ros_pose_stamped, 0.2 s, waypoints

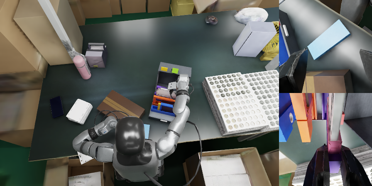R 357 -309 169, -1 -20 -98, 96 -28 5, 14. L 143 14 114, -16 -67 -72, -65 62 -44, 70. Camera -131 -30 1120, 47 0 -88, -5 -100 -2
right_pose: {position: {x: 0.3568, y: -0.3092, z: 0.1693}, orientation: {x: 0.796, y: 0.597, z: -0.065, w: 0.078}}
right_gripper: {position: 0.0138}
left_pose: {position: {x: 0.1428, y: 0.0139, z: 0.1139}, orientation: {x: 0.296, y: -0.880, z: 0.316, w: 0.196}}
left_gripper: {position: 0.0702}

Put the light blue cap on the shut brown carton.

right_pose: {position: {x: 0.3542, y: -0.3125, z: 0.1676}, orientation: {x: 0.799, y: 0.592, z: -0.071, w: 0.079}}
right_gripper: {position: 0.0000}
left_pose: {position: {x: 0.1418, y: 0.0072, z: 0.1041}, orientation: {x: 0.276, y: -0.898, z: 0.288, w: 0.186}}
left_gripper: {position: 0.0704}
